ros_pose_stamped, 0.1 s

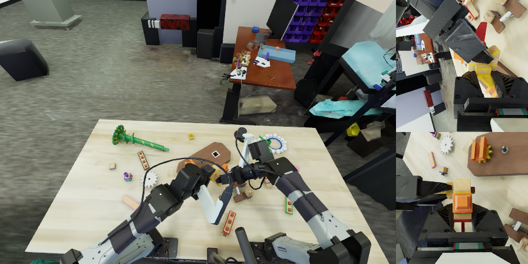R 235 -21 188, 8 74 -67, 57 -59 -58, 31. L 238 18 213, 57 -58 -58, -52 29 -81, 31. Camera -58 76 865, 63 1 -78, 4 -100 2
right_pose: {position: {x: 0.2350, y: -0.0214, z: 0.1879}, orientation: {x: -0.877, y: -0.258, z: -0.154, w: 0.375}}
right_gripper: {position: 0.0309}
left_pose: {position: {x: 0.2378, y: 0.0178, z: 0.2131}, orientation: {x: -0.406, y: 0.790, z: -0.439, w: 0.138}}
left_gripper: {position: 0.0307}

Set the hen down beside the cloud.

right_pose: {position: {x: 0.2352, y: -0.0216, z: 0.1878}, orientation: {x: -0.877, y: -0.258, z: -0.154, w: 0.375}}
right_gripper: {position: 0.0000}
left_pose: {position: {x: 0.2378, y: 0.0176, z: 0.2133}, orientation: {x: -0.405, y: 0.790, z: -0.439, w: 0.138}}
left_gripper: {position: 0.0458}
